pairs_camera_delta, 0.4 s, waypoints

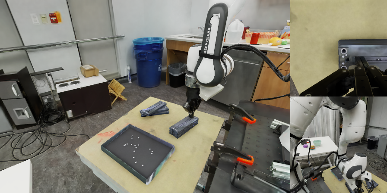R 235 96 767, 4 88 47, -77 33 -55, 4. Camera 398, -4 -88 -47

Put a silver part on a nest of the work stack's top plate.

position x=+0 y=+3 z=+2 rotation rx=+0.0 ry=+0.2 rz=+0.2 grip=-4
